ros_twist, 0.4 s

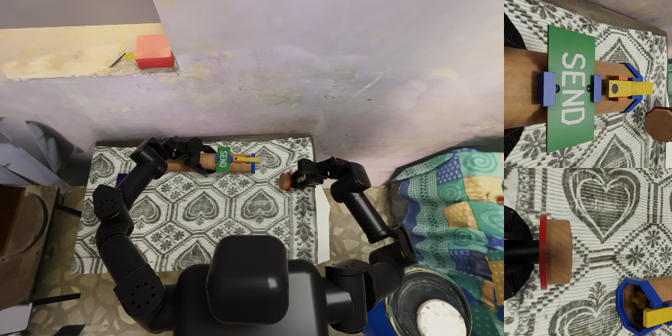R 417 -201 43, 1 57 -82, 100 -4 -1, 26. L 522 138 37, -4 -71 -71, -100 6 0, 78. Camera 72 -13 1153, 35 -1 -94, -4 -100 -1

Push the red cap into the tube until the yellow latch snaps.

right_twist: {linear: {x: 0.157, y: 0.104, z: 0.006}, angular: {x: -0.48, y: 0.00, z: -0.06}}
right_gripper: {position: 0.009}
left_twist: {linear: {x: 0.000, y: 0.000, z: 0.000}, angular: {x: 0.00, y: 0.00, z: 0.00}}
left_gripper: {position: 0.062}
